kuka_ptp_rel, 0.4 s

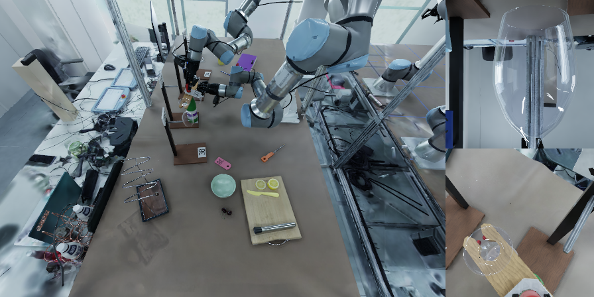R joints 40 -16 65 -82 108 28, 632 133 285, 26 21 -94, 63 -78 0, 27. L joints -21 -149 -72 27 27 329, 618 22 211, 98 -17 0, 17 98 0, 11. Camera 403 1107 996, 1 -59 -80, -100 -4 2

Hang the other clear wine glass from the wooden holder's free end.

R: GRIP(0.0)
L: PTP_REL {A1 -0.29, A2 1.11, A3 -1.17, A4 0.19, A5 0.29, A6 -0.15}
L: GRIP(0.0)
